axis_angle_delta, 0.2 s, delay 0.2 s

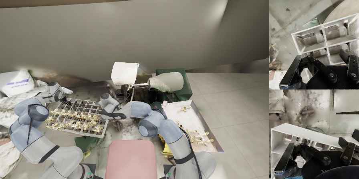R 511 236 545, 1 8 -100, -99 -15 -2, 88. L 633 708 547, 1 4 -100, -40 -92 -4, 76. Camera -77 -28 1672, 64 0 -77, 1 -100 1

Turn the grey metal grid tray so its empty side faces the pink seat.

right position: -2.8 1.2 -0.6; rotation: 0.17 0.71 -0.68 6.0
left position: 3.0 -0.9 0.4; rotation: 0.04 -0.49 -0.87 7.8; gripper: 7.6
